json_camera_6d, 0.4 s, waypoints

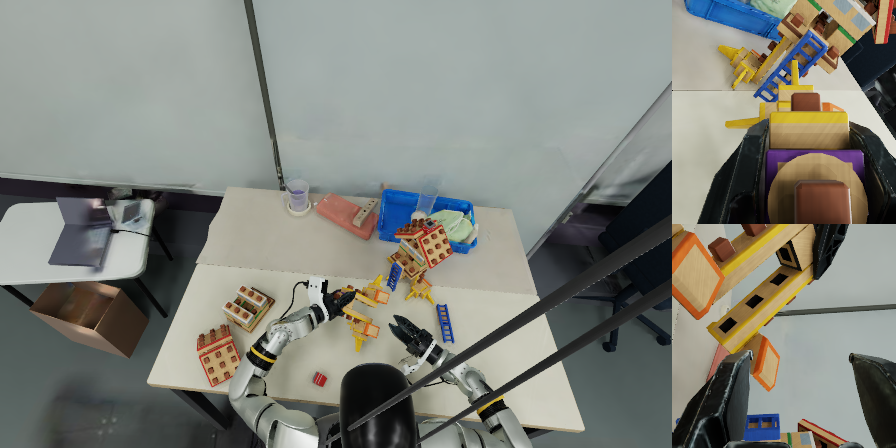R 155 260 883, -74 -55 38, 7 -63 -78, 49. L 33 187 915, 70 -33 63, 66 -1 -75, 31. Camera 1016, 3 -66 -75
{"right": {"position": [0.155, 0.260, 0.883], "rotation": [-0.664, 0.553, -0.503, 0.068, -0.625, -0.777], "gripper": 0.049}, "left": {"position": [0.033, 0.187, 0.915], "rotation": [-0.253, -0.943, -0.217, 0.664, -0.006, -0.748], "gripper": 0.031}}

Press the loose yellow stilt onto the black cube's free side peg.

{"right": {"position": [0.155, 0.260, 0.883], "rotation": [-0.664, 0.553, -0.503, 0.067, -0.626, -0.777], "gripper": 0.049}, "left": {"position": [0.062, 0.186, 0.912], "rotation": [0.063, -0.963, -0.262, 0.684, 0.233, -0.691], "gripper": 0.000}}
